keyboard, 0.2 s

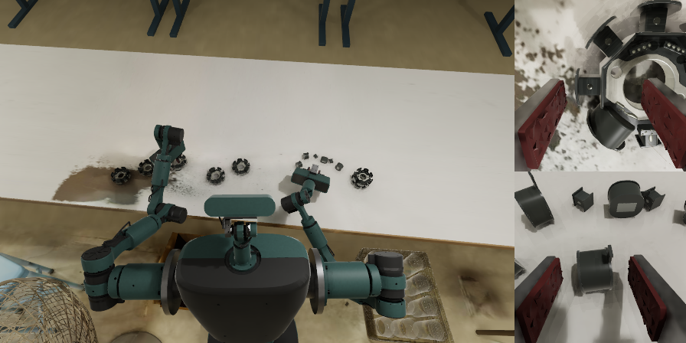R 241 1119 616, 28 63 73, 93 0 -36, 40. L -401 1124 659, -8 99 7, 65 0 76, 44. Camera 1155, -1 88 48, 100 1 0

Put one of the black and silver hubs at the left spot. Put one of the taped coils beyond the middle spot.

R> f8 w5 x1 L> d1 f9 w1 x1
